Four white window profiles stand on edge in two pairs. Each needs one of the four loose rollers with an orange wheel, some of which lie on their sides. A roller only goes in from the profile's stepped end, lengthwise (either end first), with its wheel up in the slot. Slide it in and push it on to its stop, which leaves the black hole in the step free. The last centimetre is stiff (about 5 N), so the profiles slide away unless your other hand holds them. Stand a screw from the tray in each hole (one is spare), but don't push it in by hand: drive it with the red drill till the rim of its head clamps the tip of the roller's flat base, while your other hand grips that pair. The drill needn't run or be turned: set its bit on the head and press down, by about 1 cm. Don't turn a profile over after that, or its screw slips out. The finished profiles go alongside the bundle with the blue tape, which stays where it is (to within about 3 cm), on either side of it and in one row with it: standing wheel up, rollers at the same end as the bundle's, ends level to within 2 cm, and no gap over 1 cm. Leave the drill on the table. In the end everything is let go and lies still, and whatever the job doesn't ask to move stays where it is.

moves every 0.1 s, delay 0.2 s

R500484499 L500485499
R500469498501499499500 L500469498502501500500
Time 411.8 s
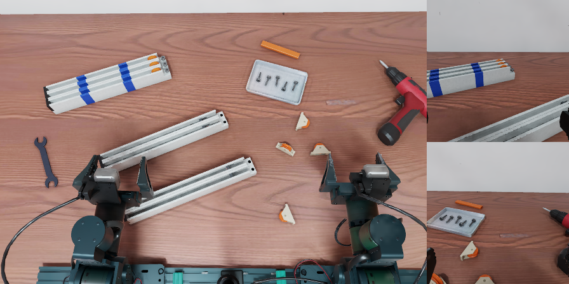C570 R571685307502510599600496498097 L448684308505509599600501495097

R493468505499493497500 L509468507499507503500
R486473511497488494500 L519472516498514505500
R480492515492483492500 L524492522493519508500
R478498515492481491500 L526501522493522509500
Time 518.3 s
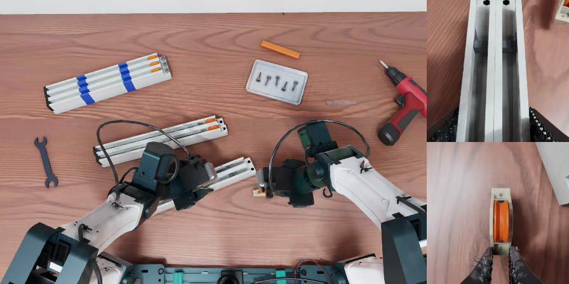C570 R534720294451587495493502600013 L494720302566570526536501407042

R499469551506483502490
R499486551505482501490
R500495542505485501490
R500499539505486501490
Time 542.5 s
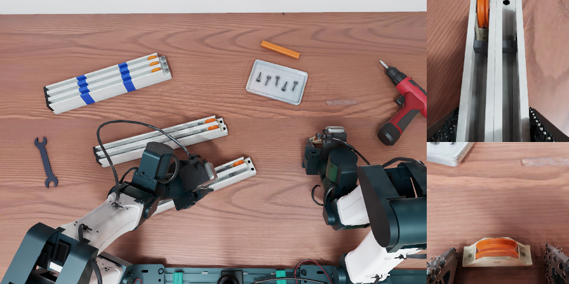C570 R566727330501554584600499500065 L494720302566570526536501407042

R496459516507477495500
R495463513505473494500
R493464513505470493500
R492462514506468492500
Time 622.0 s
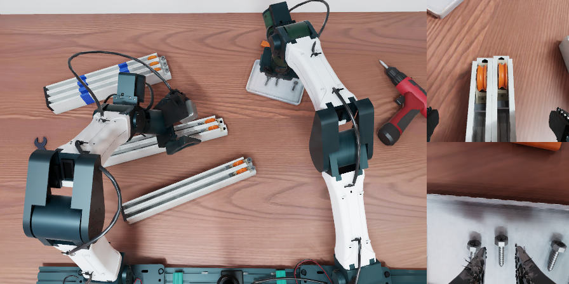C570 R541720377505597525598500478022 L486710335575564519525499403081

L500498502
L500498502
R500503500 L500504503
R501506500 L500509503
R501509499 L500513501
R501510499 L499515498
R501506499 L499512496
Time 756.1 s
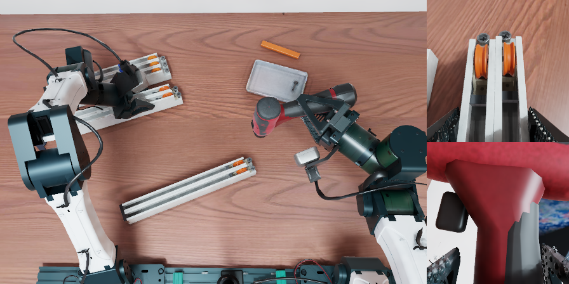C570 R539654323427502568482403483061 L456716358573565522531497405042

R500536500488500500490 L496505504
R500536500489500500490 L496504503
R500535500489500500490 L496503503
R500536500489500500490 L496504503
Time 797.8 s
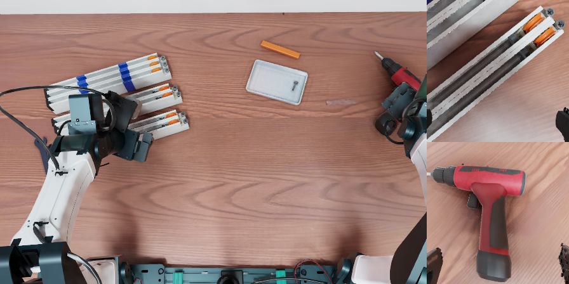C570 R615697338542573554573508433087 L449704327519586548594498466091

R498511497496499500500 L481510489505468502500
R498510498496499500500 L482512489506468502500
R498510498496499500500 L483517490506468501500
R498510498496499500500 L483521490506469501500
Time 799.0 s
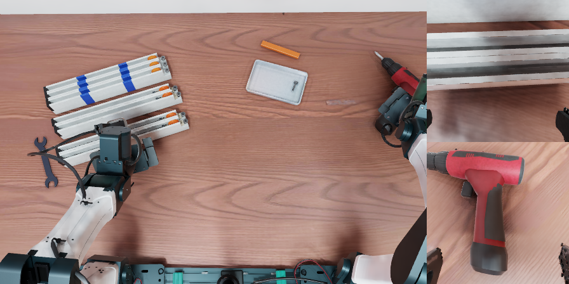C570 R614701337541576551574506433087 L443716322487579560597496525091

R500502500 L493512496499495504500
R500502500 L493512496499496504500
R500502500 L493509495499496503500
R500502500 L494506495499497503500
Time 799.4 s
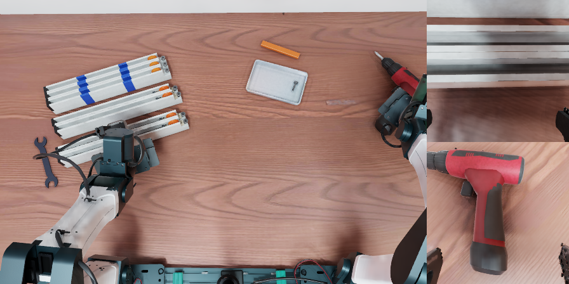C570 R614701337540576551574506433087 L443719322485579560596496528091

R500503500 L494504496499497503500
R500502500 L494503497500497503500
L494503497500497503500
L494504496499497503500
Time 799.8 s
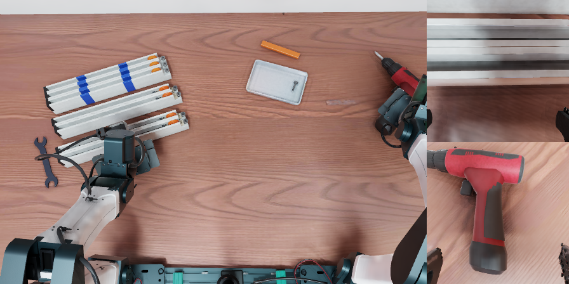C570 R614701337540576551574506433087 L443720322485579560596497528091

L494504496499497503500
L494504496499497503500
L494504496499497503500
L494504496499497503500
L494504496499497503500
L494503497499497503500
L496501498500498502500
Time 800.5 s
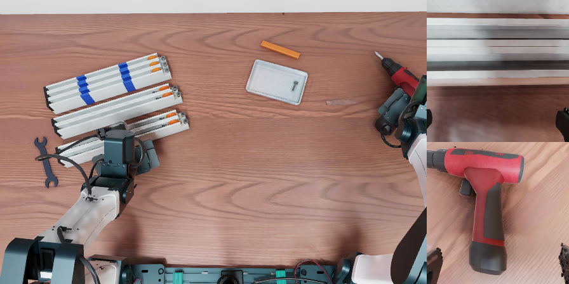C570 R614701337541576551574506433087 L442720322485579560596497529091

L498500499
hold
hold
hold
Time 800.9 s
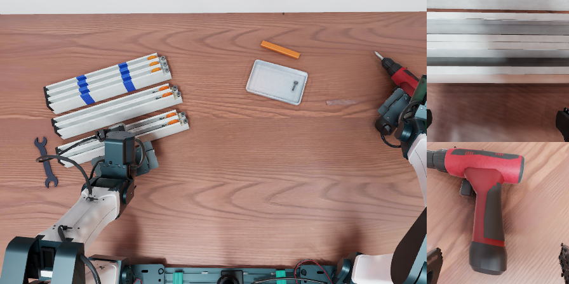C570 R614701337541576551574506433087 L441721321482579559595499530091

L499503503
L498507506
L497511507
L496513506
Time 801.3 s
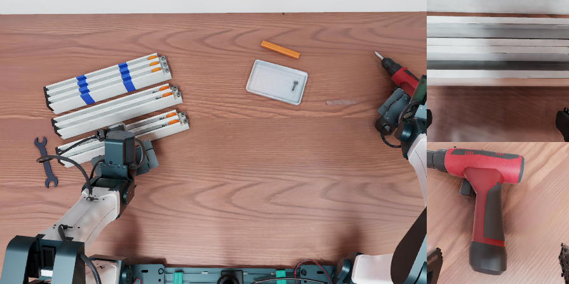C570 R614701337541576551574506433087 L441721322482578560595499531091

L495508510
L493504514499500501500
L492499519
L493493526
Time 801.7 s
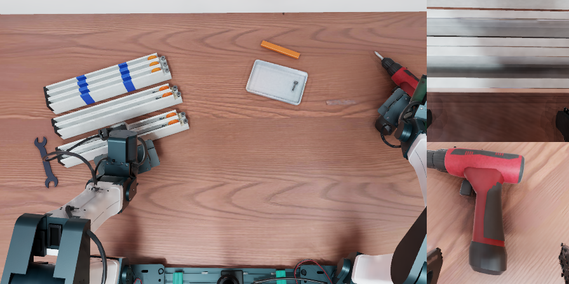C570 R614701337541576551574506433087 L441726323481579558595499531091

L493491528503502500500
L493492527502502500500
L492490529503502500500
L492489531504502500500
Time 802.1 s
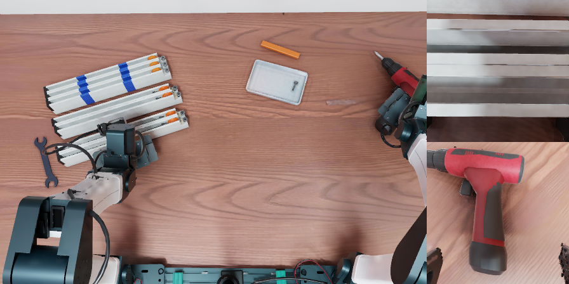C570 R614701337541576551574506433087 L439727327481580557595500532091

L492489531504502500500
L492489531504501501500
L491489531503501501500
L491489531503501500500
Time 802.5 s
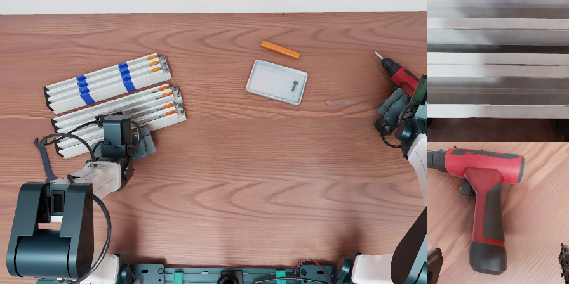C570 R614701337541576551574506433087 L437727333481580557595500532091

L490489530503501500500
L490489528504501500500
L491489526504501500500
L493489522504501500500
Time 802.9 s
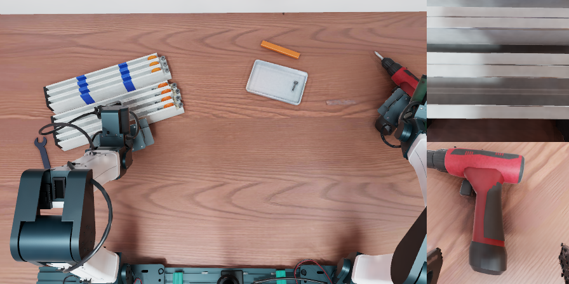C570 R614701337541576551574506433087 L436728338481580556595501532091

L493489521504501500500
L492489522504501500500
L492489523504501500500
L492489524504501500500
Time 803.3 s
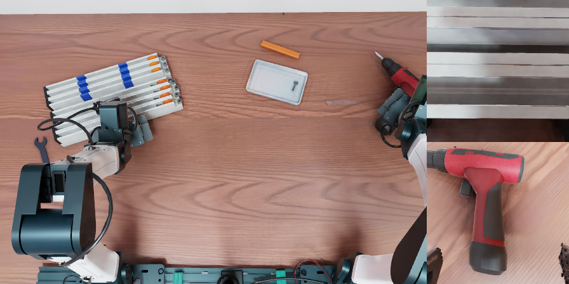C570 R614701337541576551574506433087 L435728341481580556595500531091

L493489521504501500500
L493489518504501500500
L494489516503501500500
L494490515503501500500
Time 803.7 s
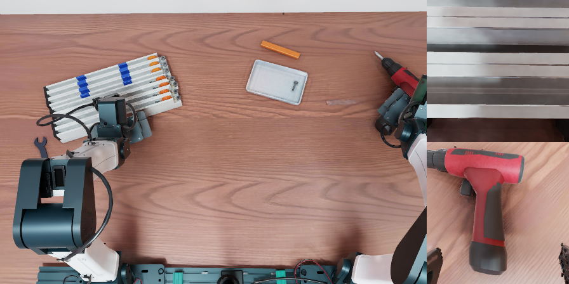C570 R614701337541576551574506433087 L434728343481580557595500531091

L494489515504500500500
L494489515504500501500
L494490515504501501500
L494490515504500500500
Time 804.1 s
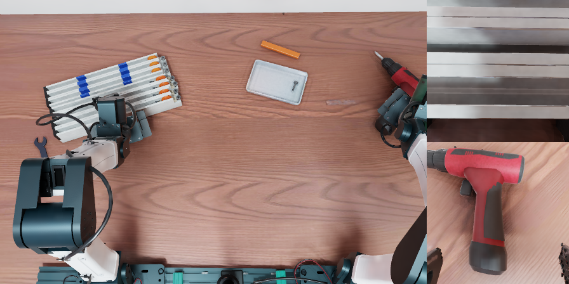C570 R614701337541576551574506433087 L434727344481580557595500531091

L494490515504500501500
L494490515504500501500
L494490515504500500500
L494490515504500500500
L494490515504500501500
L494490515504500501500
L494489517504500501500
L493489519504500501500
L493489519504500501500
L494489517504500500500
L494489515504500500500
L494489515504500500500
L494489515504500500500
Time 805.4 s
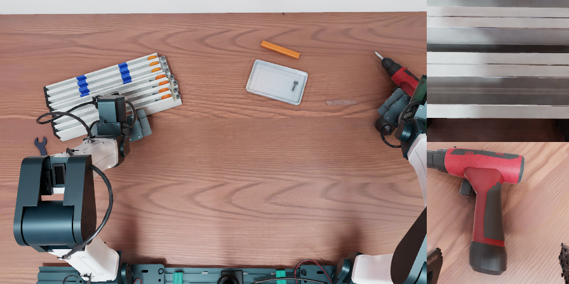C570 R614701337541576551574506433087 L434728344481580557595500531091

L494489515504500500500
L494489515504500500500
L494489515504500500500
L495489513503500501500
L496490511503500501500
L496490510504500501500
L496490510504500501500
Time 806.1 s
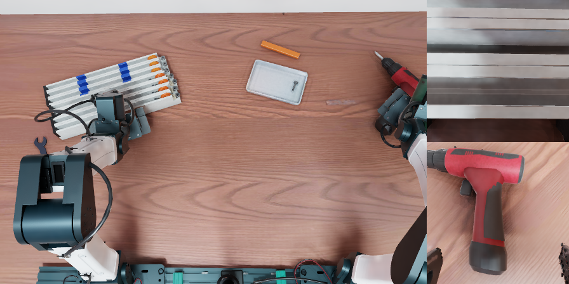C570 R614701337541576551574506433087 L433727346482581556595500531091

L496490510504500501500
L497490510504500501500
L497490510504500501500
L497491509504500501500
L497491509504500501500
L497491509504500501500
L497491509504500501500
L497491509504500501500
L497491509504500501500
L497491508503500501500
L498492507503500501500
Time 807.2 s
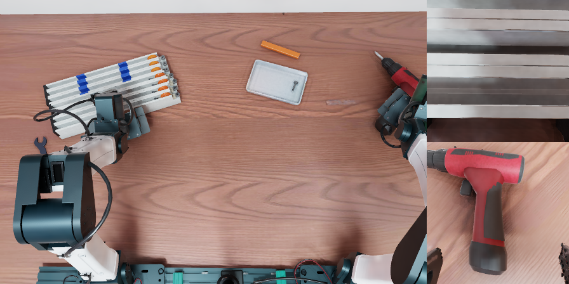C570 R614701337541576551574506433087 L433727346482580557595499530091

L498492507
L499493506
L499493506
L499493506
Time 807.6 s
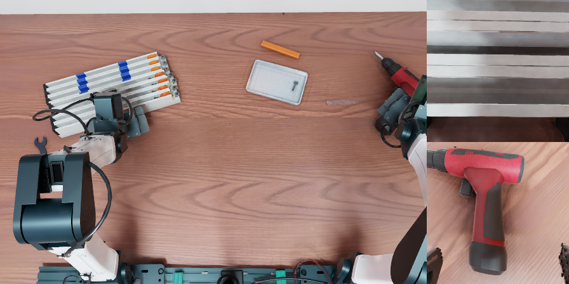C570 R614701337541576551574506433087 L433727347482580557595499530091

L499493506
L499493506
L499494505
L499495504
L499496503
L499496502
L499496502
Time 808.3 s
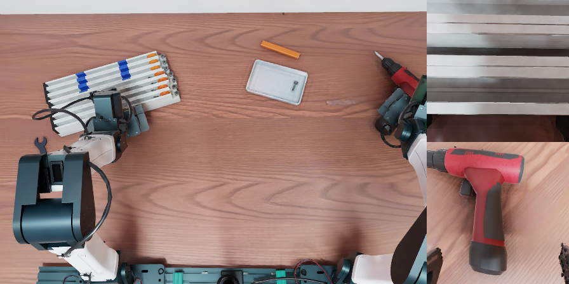C570 R614701337541576551574506433087 L433726347482579558595499530091

L499496502
L499497502
L499496502
L499497502
L499497502
L499497502
L499497502
L499497502
L499497502
L499497502
L499497501
L502490494
L505483486501500500500
L508473476
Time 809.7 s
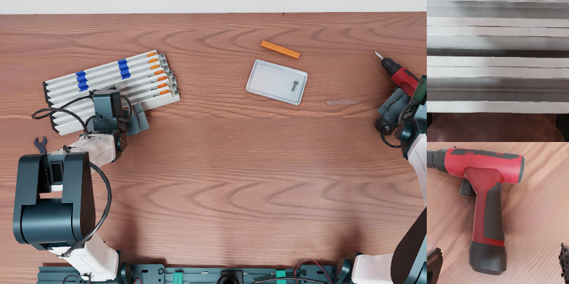C570 R614701337541576551574506433087 L433725348482579559595499530091

L510472466
L510471460498501499500
L510478452493501498500
L510488453490501498500
